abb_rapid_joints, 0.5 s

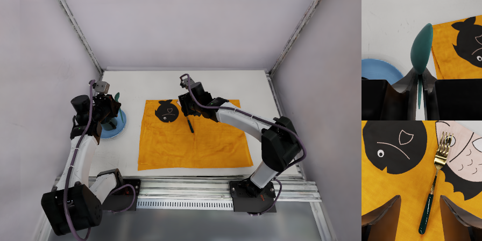R joints 42 99 73 -14 5 8, 362 -4 143, 62 43 -65, 54 -84 -5, 45. L joints 14 57 38 -3 27 4, 334 314 208, 90 -24 -35, -22 -97 9, 6. Camera -111 15 850, 49 1 -87, 2 -100 0
T_ROB_R: MoveAbsJ [41.5,99.1,72.5,-14.3,4.6,7.7], vmax, fine, tool0;
T_ROB_R: g_MoveTo 45.0;
T_ROB_L: MoveAbsJ [14.1,57.1,38.3,-2.5,27.4,4.0], vmax, fine, tool0;
T_ROB_L: g_MoveTo 6.4;

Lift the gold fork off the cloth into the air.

T_ROB_R: MoveAbsJ [40.0,105.5,79.9,-24.0,6.4,10.5], vmax, fine, tool0;
T_ROB_R: g_MoveTo 45.3;
T_ROB_L: MoveAbsJ [21.2,57.8,43.2,-9.7,32.4,11.1], vmax, fine, tool0;
T_ROB_L: g_MoveTo 0.0;
